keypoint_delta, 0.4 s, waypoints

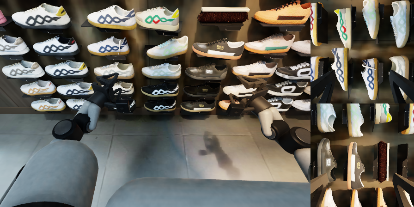R 308 384 445, -38 1 92, 0 -100 1, 89. L -146 379 462, 45 0 89, 0 100 0, 73. Base. Camera 622, 0 73 68, 100 0 0

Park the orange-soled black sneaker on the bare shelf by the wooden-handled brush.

L500500500500504500500495500 B519506502
